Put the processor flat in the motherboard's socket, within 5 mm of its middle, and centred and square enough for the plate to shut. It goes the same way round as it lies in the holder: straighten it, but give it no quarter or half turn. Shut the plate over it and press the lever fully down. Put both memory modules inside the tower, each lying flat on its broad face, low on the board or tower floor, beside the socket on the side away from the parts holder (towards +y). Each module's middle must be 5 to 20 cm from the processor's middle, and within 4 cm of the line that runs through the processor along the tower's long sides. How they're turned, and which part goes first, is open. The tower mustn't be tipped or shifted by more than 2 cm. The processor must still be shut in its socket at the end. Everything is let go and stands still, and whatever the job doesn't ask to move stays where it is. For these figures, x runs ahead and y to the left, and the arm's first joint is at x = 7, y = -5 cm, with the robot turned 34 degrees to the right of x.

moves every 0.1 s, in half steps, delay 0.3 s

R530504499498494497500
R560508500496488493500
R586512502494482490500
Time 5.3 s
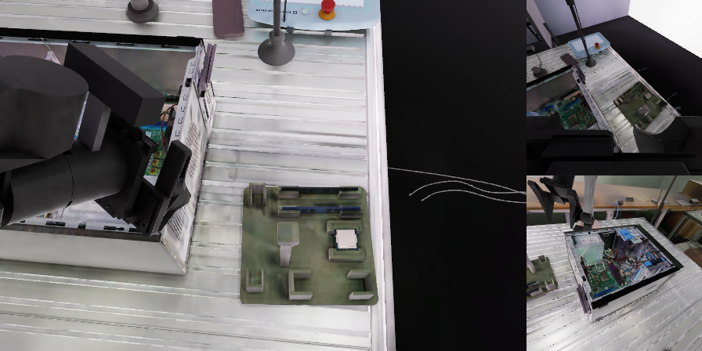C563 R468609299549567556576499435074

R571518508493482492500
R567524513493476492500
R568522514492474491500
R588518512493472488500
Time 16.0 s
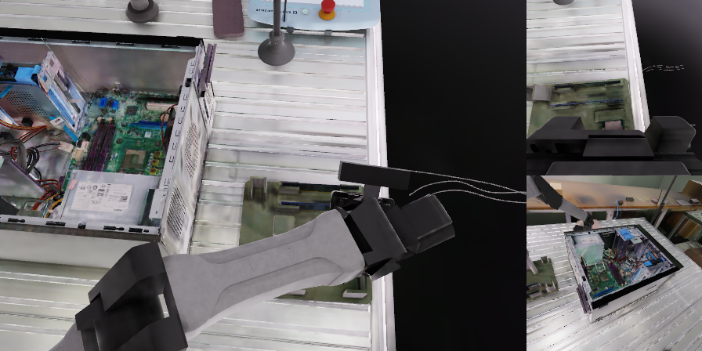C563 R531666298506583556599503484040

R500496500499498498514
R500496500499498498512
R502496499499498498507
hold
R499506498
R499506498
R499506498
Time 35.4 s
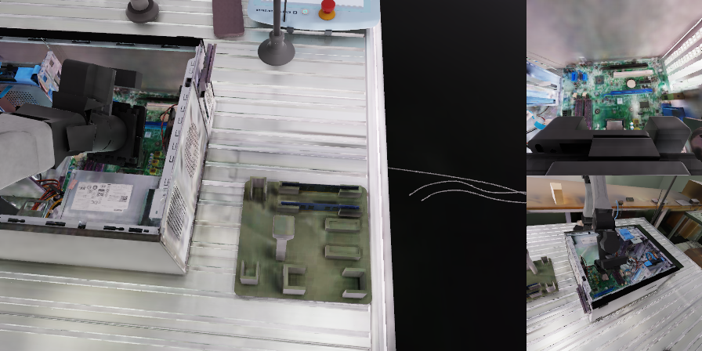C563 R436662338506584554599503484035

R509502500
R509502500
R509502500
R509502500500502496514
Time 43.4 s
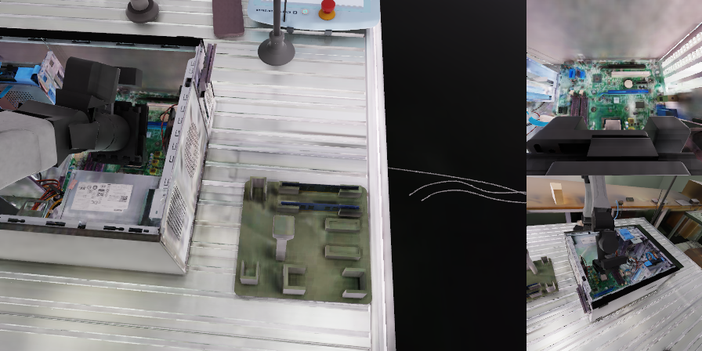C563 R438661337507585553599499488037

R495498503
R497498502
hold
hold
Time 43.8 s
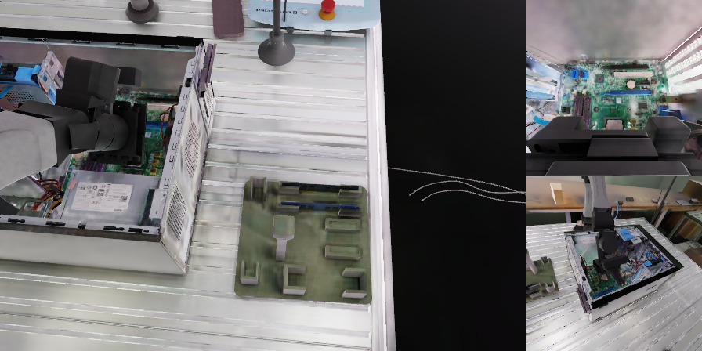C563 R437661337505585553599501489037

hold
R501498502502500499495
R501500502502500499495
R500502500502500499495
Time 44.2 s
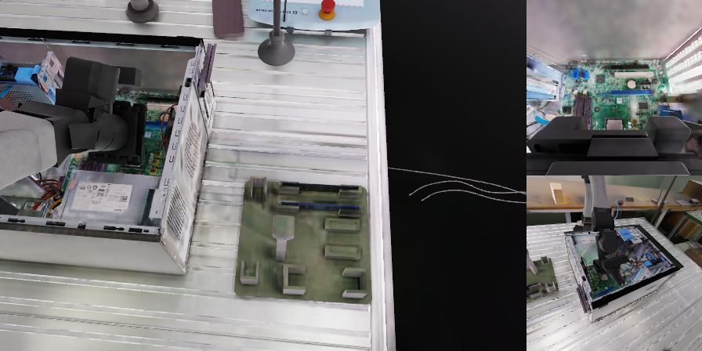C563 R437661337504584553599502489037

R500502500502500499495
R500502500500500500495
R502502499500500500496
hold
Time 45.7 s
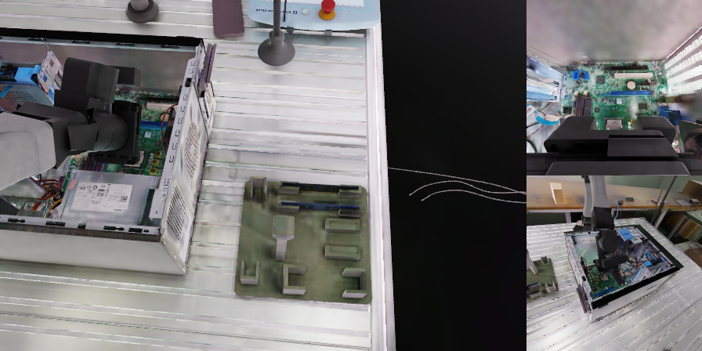C563 R437659338505584555599501489033

R493460463464500505514
R489486444450500505500
R489514428438500505510
R487538416430500505506
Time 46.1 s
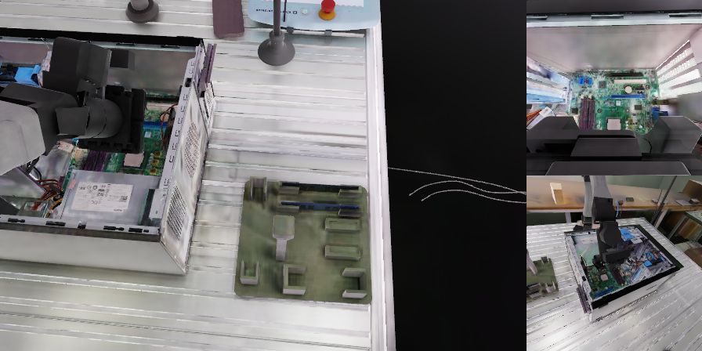C563 R437649339505584554599501489050

R484548410427498505511
R484540415431498504506
R487526429442498503500
R492516445456498500500
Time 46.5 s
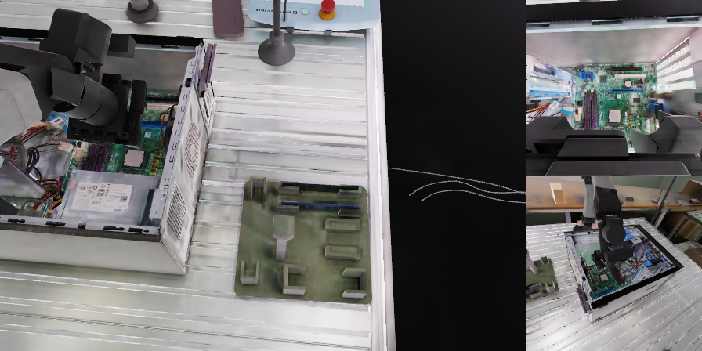C563 R436649332501595533599503488065

R496514452462498498506
R496514456465498499507
R496514461463498500505
R496514461463498500500
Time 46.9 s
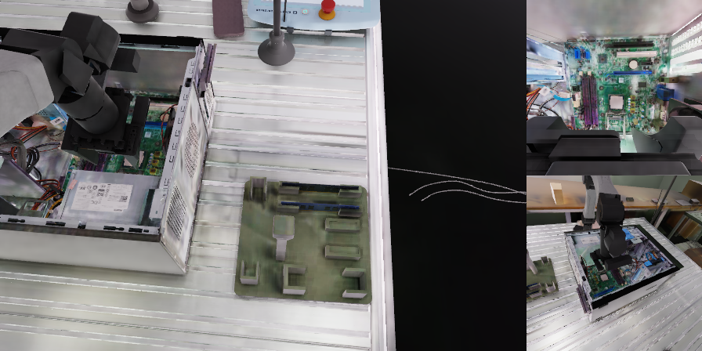C563 R434650327499598519599503488069

R496514461465496499500
R496512465469496499500
R499510473476496498500
R501508481480498497500
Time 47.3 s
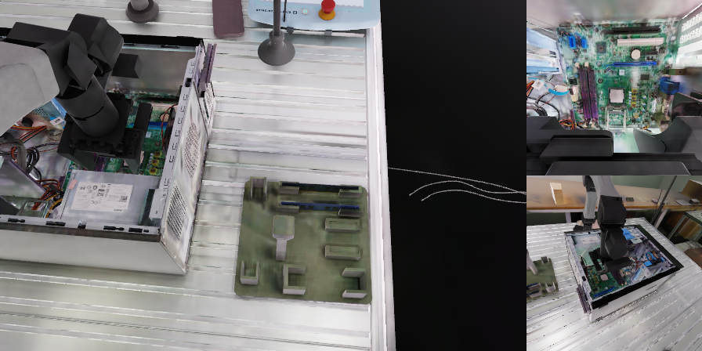C563 R434651323498600508599503488074

R501508486484498495500
R500510488485498497500
R500510488485498497500
R501510490487498498500
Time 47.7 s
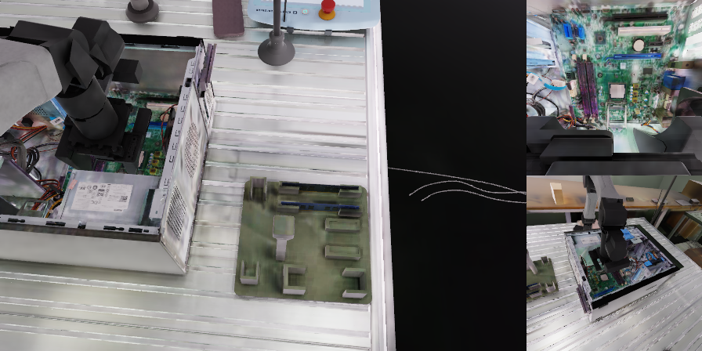C563 R433651322498600504599503488074

R501506490492498498500
R501500493
hold
hold
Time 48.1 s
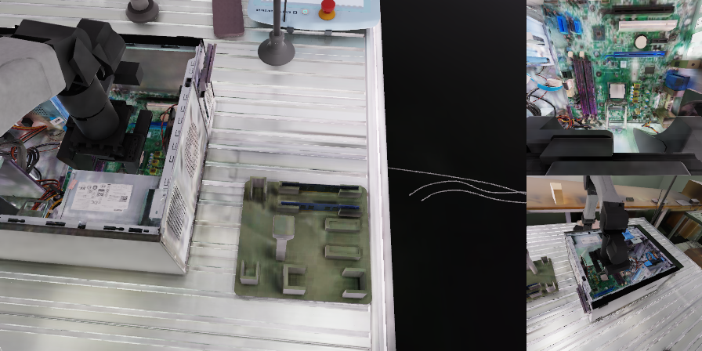C563 R434653321499600498599501489074

R500498504
R500498504
R500498504
hold
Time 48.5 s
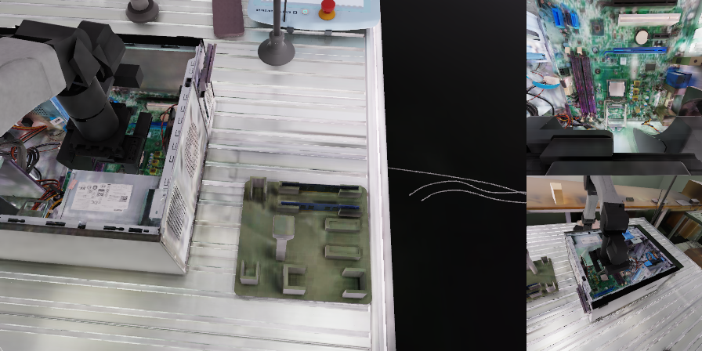C563 R434652320499600498599501489074

hold
R500512500
R500522500
R498530497
R499530498
R500530500503498501495
R500530504504498500495
R500534504
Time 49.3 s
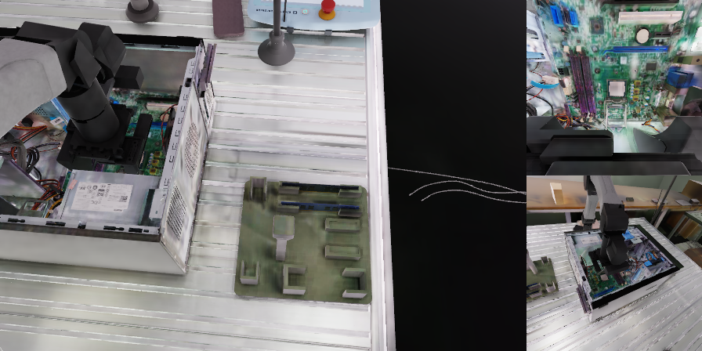C563 R433654319499600497599501489072

R500534504
R501534506
R501530506
R500524504
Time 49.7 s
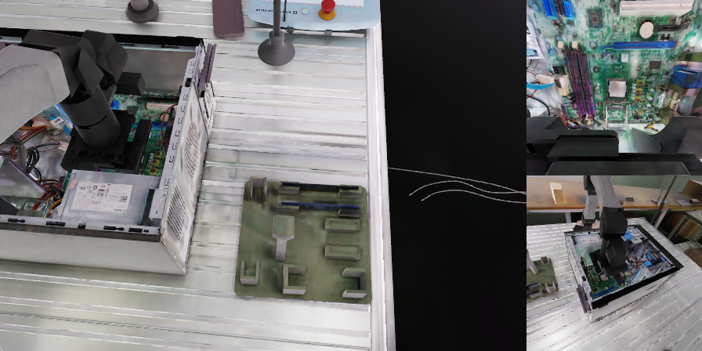C563 R433657319499600497599501489069

R501520506
R500520504
R501518502
R501518502
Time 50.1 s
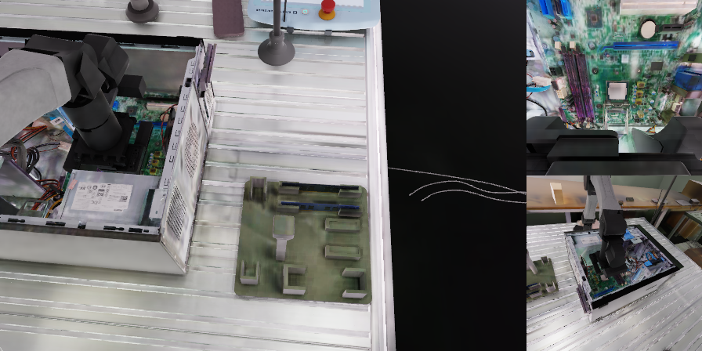C563 R433658319499600497599501489069

R500514500
R500508504
R500504504
hold
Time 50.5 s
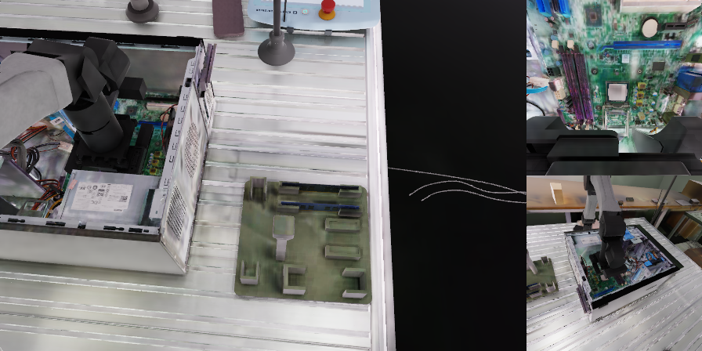C563 R433659319499600498599501489069

hold
hold
hold
hold
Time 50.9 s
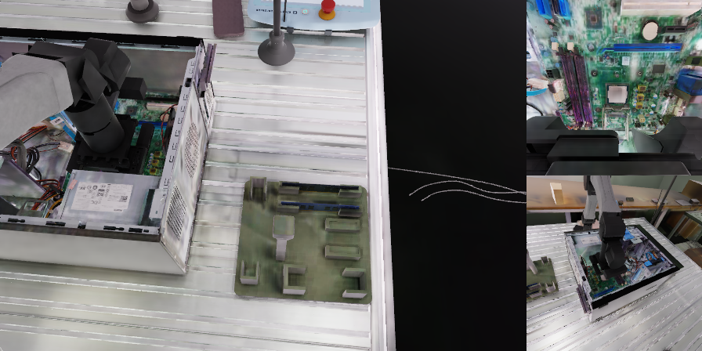C563 R434660320499600499599500490069

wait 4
R501500497498500501495
R499500498498500501495
R499500498498500501495
R501498497498500501495
R501498497500500500495
R501496497499500498495
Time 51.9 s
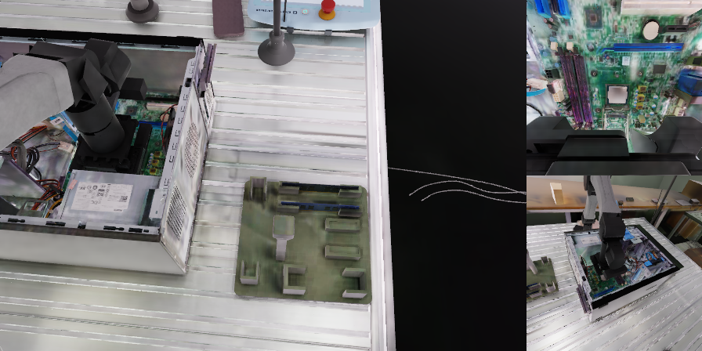C563 R434660320499600498599500490063

R502498499499500498495
R502498499499500498495
R502496499499500498495
R502498499499500498495
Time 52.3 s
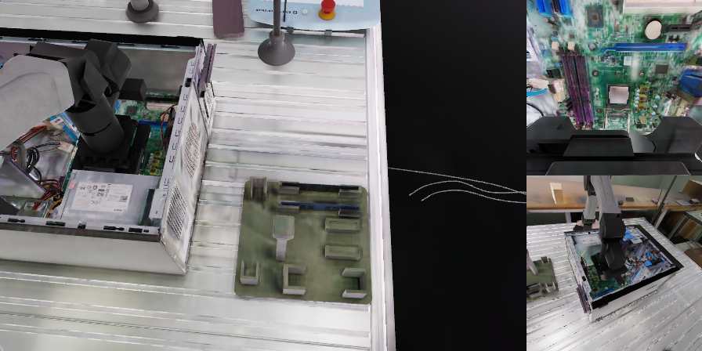C563 R433660320498600498600501490055

R502498499499500498495
R502498499499500498508
hold
hold
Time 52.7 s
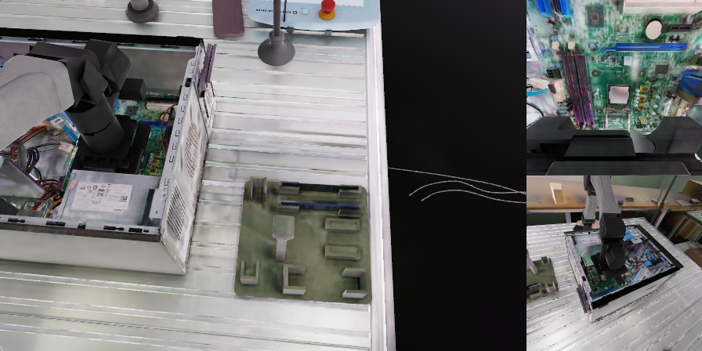C563 R433660320498600498600501490055

hold
hold
hold
hold
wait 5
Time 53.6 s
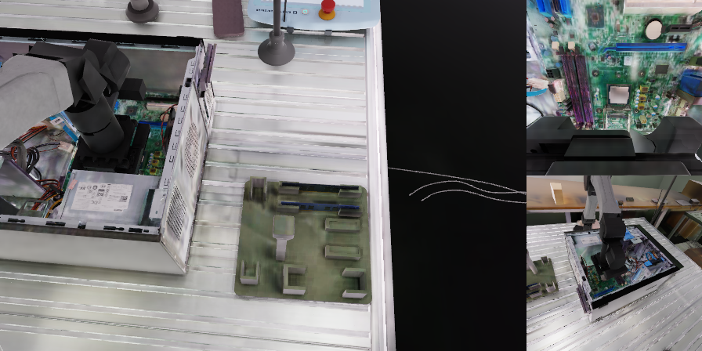C563 R433660320499600498600501490055

hold
R502494503
R503490505503500501500
R502486508504500500500
R502482512507500501500
R504478516509500500500
R504476519511500499500
R504476523511500499500
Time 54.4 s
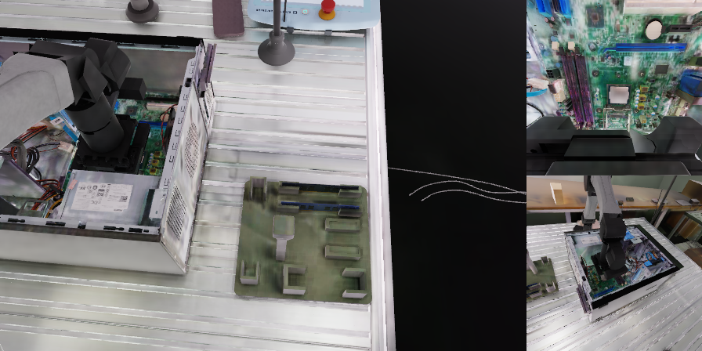C563 R433660320499600498600501490055

R505474525513500499500
R505474529513500499500
R505480529513500499500
R505482529513500499500
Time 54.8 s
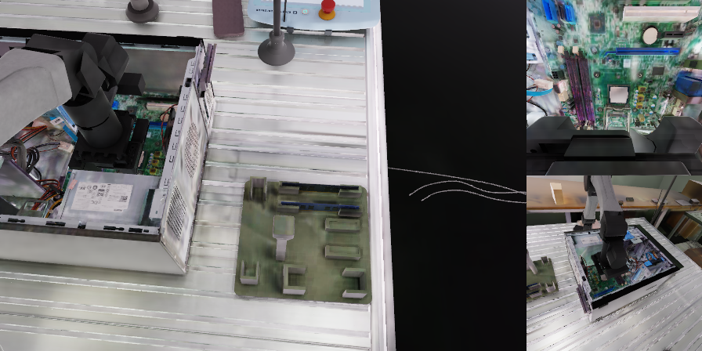C563 R433657322499600499600501490055

R504488523512500500500
R504492519509500500500
R504494516509500500500
R504494516509500500500
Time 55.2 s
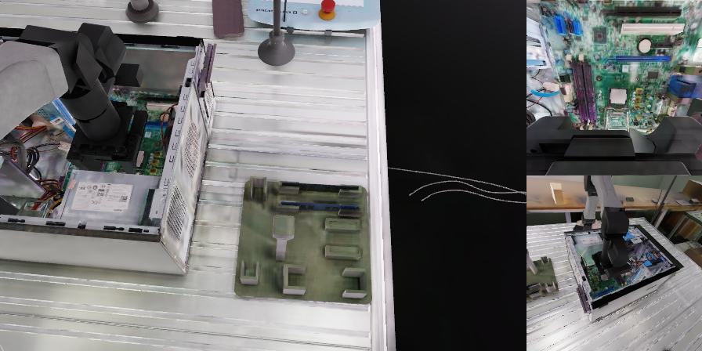C563 R433655323500600501600501491055

R503496514507500501500
R503496514507500501500
R503496514507500501500
R501498513507500501500
R496500509504500502495
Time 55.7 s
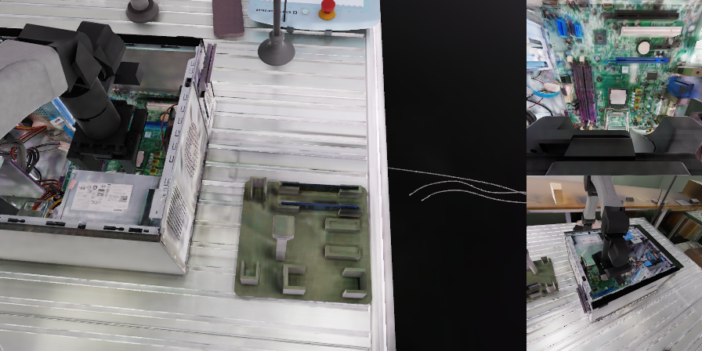C563 R434655324501600502600500491053

R494502506505500504495
R495500503502500503495
R495500503
R493502499502500503495
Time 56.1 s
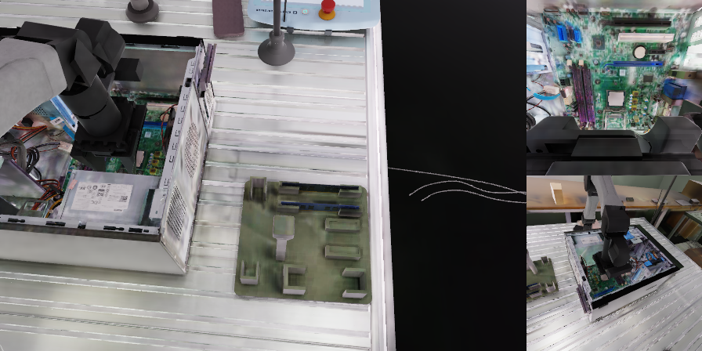C563 R435655325502600504600499491044

R495500498
R496500498
R497500495
R497500495
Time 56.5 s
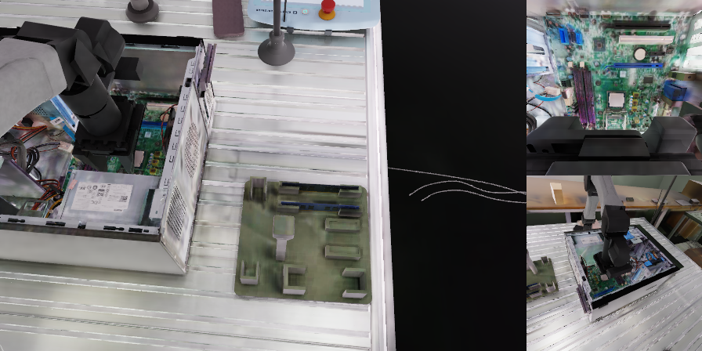C563 R434655326501600505600500491042

R499500494
R499500494
R500500496
hold
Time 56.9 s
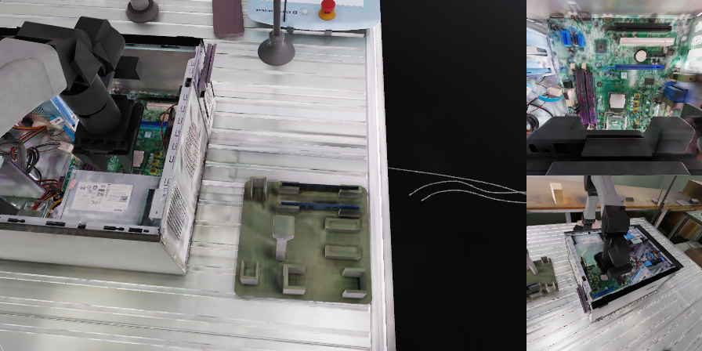C563 R434655326500600506600500491042

R500496500
R500496500
R500496500500500500524
R500496500500500500524
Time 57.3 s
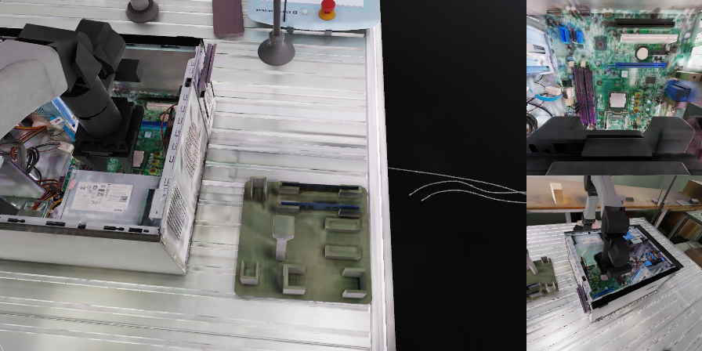C563 R434655326500600505600500491042

R500496500500500500514
R500496500
R500496500
R500496500
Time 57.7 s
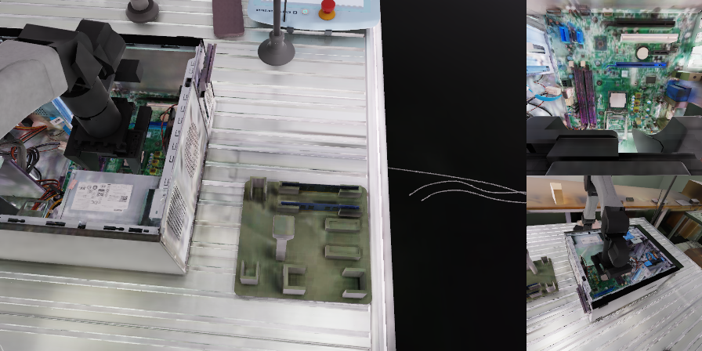C563 R434655325500600504600500491067

R500496500
R501504493497500499500
R500512488496500500500
R500518484493500499500
R498518485493500499500
R498520485493500499500
R501520486493500499500
R502524483491500500500
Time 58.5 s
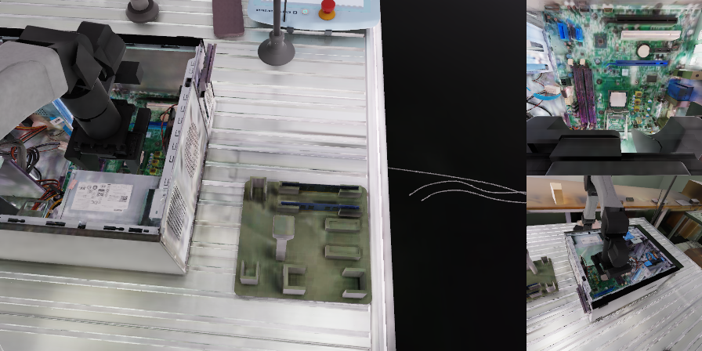C563 R433656324500600503600501491067

R501524486491500500500
R501526486493500499500
R499524487493500499500
R501522490493500499500
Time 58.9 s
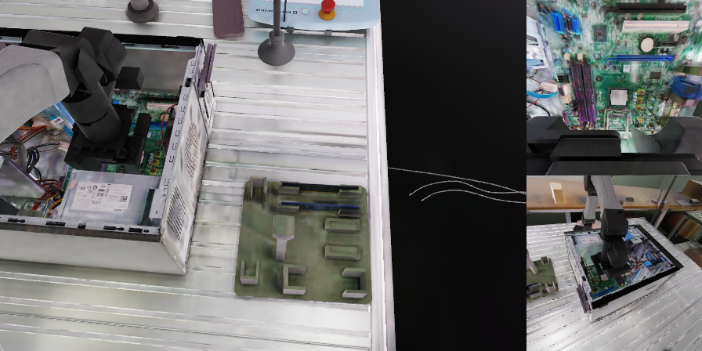C563 R433657323499600501600501491067

R502516496
R503516498
R503516498
R503516498
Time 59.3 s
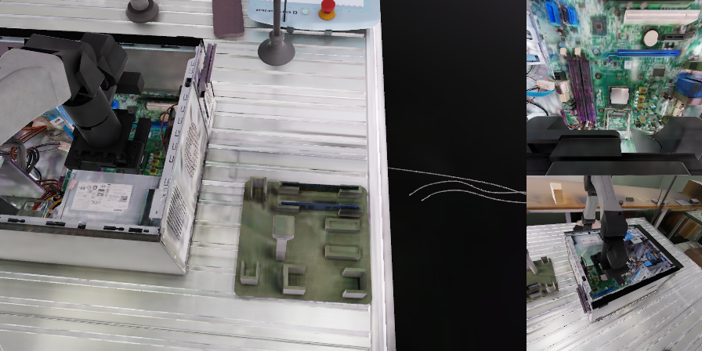C563 R433658322499600500600501491067

R503516498
R502514496
R501514497
R501514497
R501512497
R501512497
R501506497
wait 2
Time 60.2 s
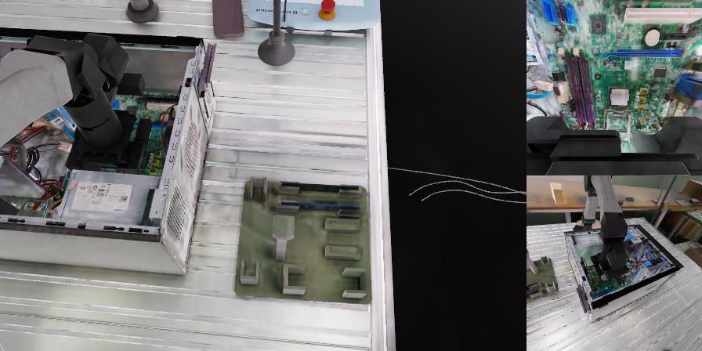C563 R433660321498600498600501491067

hold
R500498500500500500495
R500498500500500500495
R500498500500500500494
R500498500500500500494
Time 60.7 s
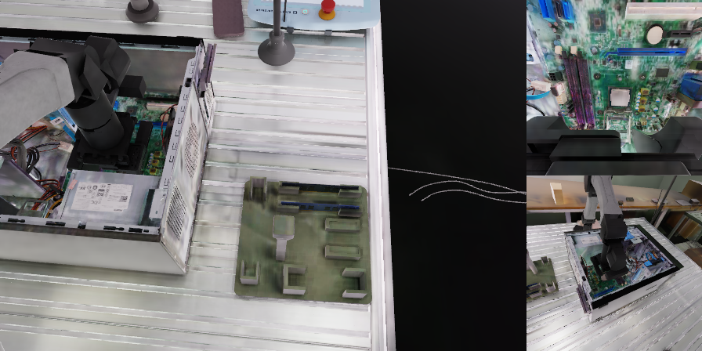C563 R433660321499600498600501491061

R498500501500500500494
R497498499500500500494
R497500499500500500495
R500500500500500500495
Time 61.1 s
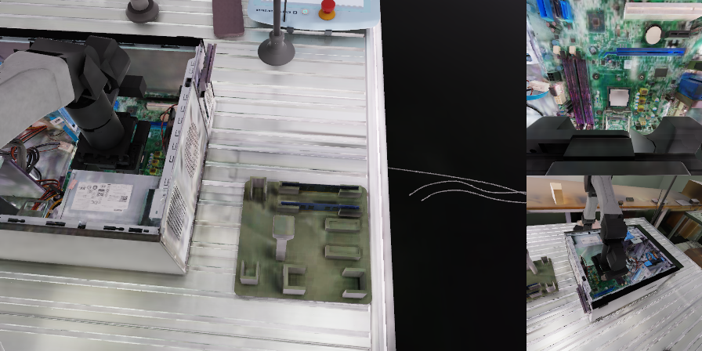C563 R433660321499600498600500491056

R500500500501500502507
hold
hold
hold
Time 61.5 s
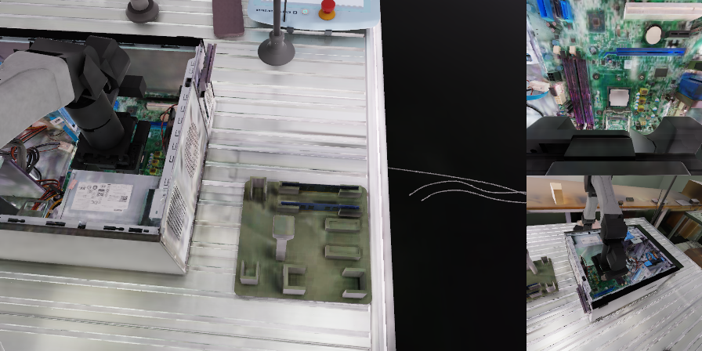C563 R433660321499600498600500491055

R499494503
R498490505502500499500
R499486507504500500500
R501480511506500499500
R502476515508500498500
R502472520511500499500
R503468526512500498500
R506464531513502499500
R505462536515502498500
R505460541517500497500
R505462541518498499500
R506464538518498499500
R507466537518496499500
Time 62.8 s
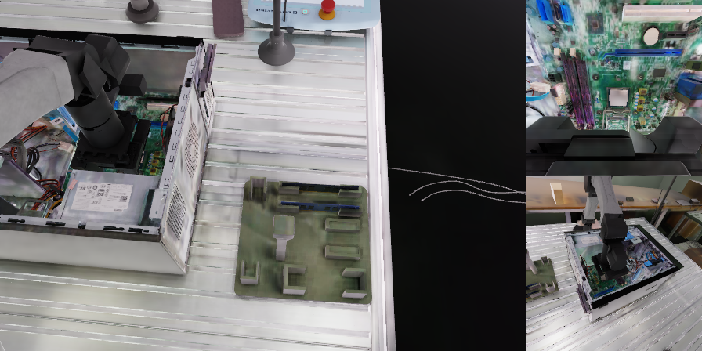C563 R433659322500600498599500489055

R505468536517496497500
R505468536517496497500
R505468536518496499500
R506468535518496499500
R505470534515496498500
R502478524511496499500
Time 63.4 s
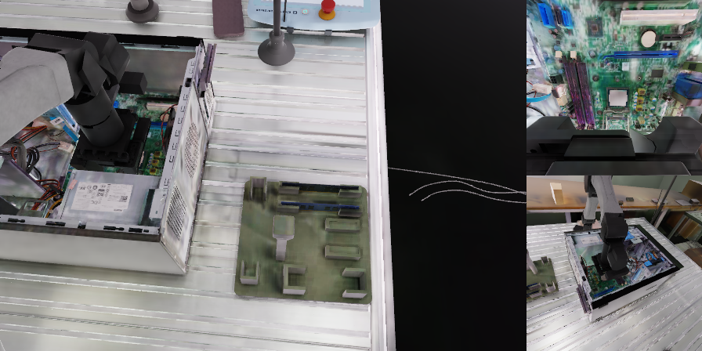C563 R433659323500600499599500488056

R502486515507498501500
R502494503
R500496500
R498496501
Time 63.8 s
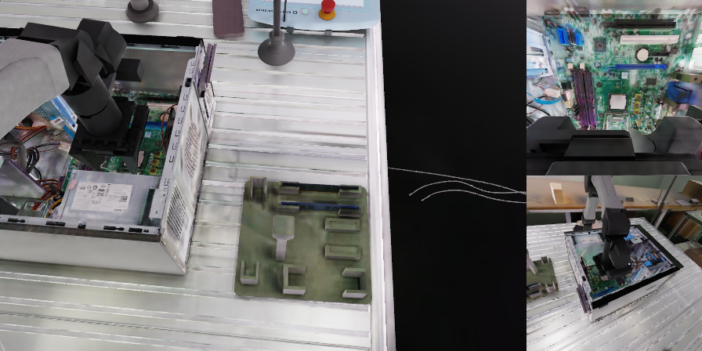C563 R434656327500600504600500490055

R498496501
R498496501
R498496501
R498496501
R498496501
R498496501
R498496501
R498496501
R500496509504500500500
R500494516506500499500
R501494522509500500500
R502494529511500499500
R502494531511500499500
R502498531511500499500
R501502527506502499500
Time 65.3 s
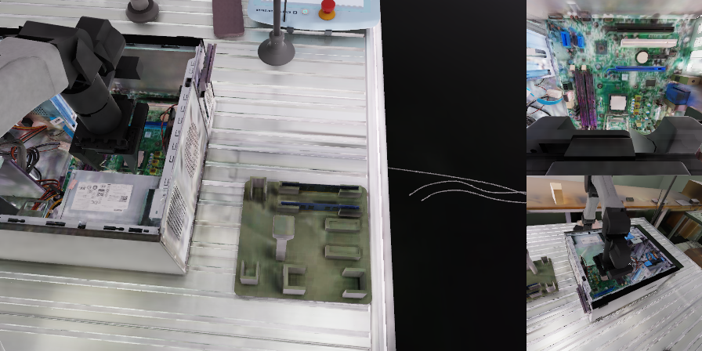C563 R434655328500600507600500491055

R501504527506502499500
R503504526506504499500
R501504522506504499500
R503504521506504499500
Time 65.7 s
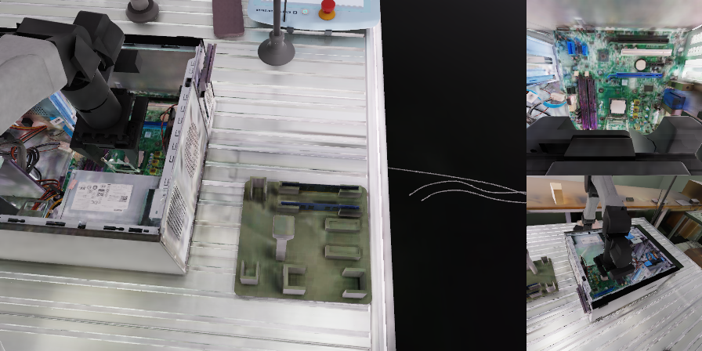C563 R434655330500600509600501492055

R501504522506504499500
R501504522504504500500
R501504522
R502504520
R501506511
R502504508
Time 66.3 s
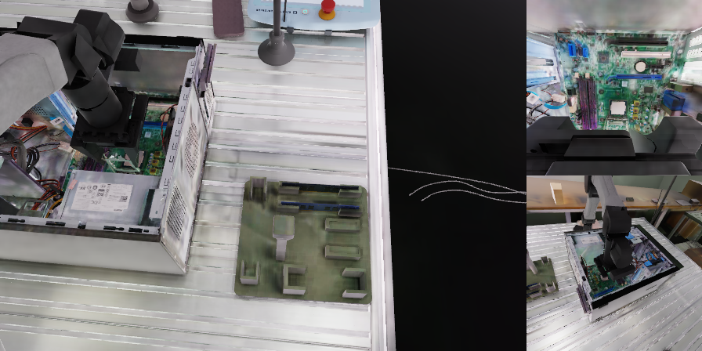C563 R434655332500599510600501492055

R502504508
R501504506
R500504504
R502504503
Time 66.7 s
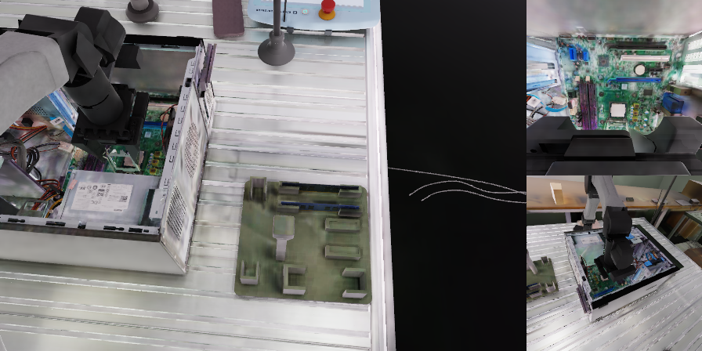C563 R434655332500599511600501491055

R502504503
R502504503
R500504504
R501504502
R501504502
R501504502
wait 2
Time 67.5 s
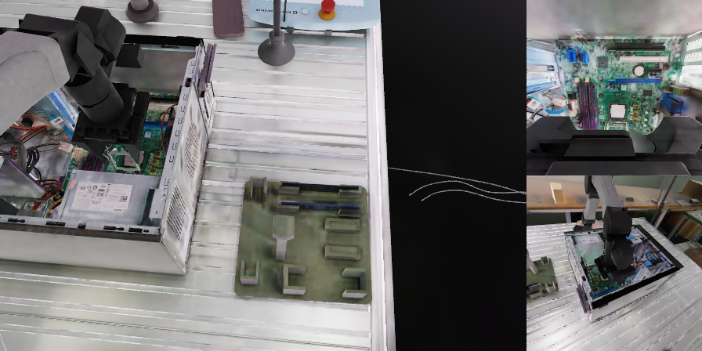C563 R434655333500599512599501490055

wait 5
R502506508502498499500
R502510515505498497500
R502510515
R503512514
R505514513503500498500
R504516516
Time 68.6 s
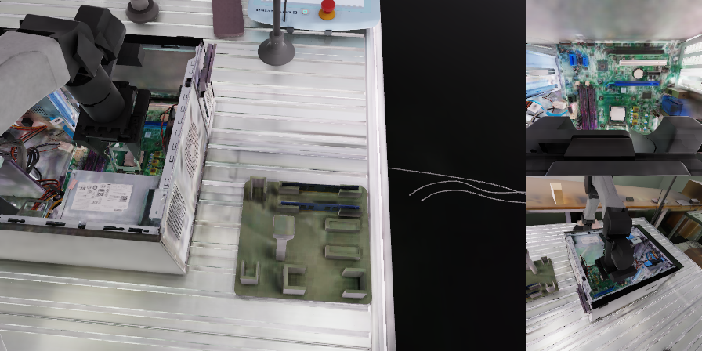C563 R434655335500599514599501490055

R505520518505500497500
R505522518505498497500
R505524518505498497500
R505522513
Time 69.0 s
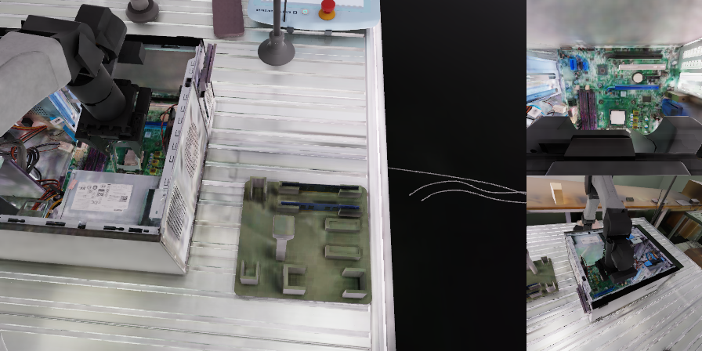C563 R435656337501599516599501489055

R504520511
R505520509
R504518507
R504518507
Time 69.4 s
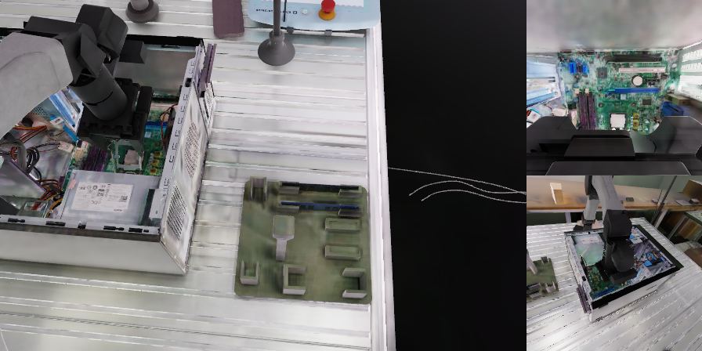C563 R435656337501599517599501489055

R504518507
R504518507
R504514502
R503512498
R502510496
